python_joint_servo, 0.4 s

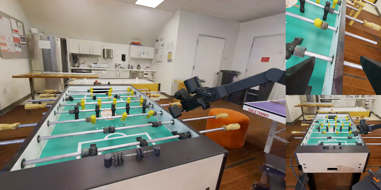R joints -11 131 99 -4 20 -7, 596 -179 181, 68 -48 -55, -38 -88 30, 73. Camera 338 507 431, 58 -78 -25, -79 -61 6
arm.servo_j([-0.199, 2.283, 1.733, -0.077, 0.341, -0.125])
arm.gripper.move(0.073)

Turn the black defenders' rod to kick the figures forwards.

arm.servo_j([-0.055, 2.455, 1.921, -0.128, 0.334, 0.251])
arm.gripper.move(0.055)
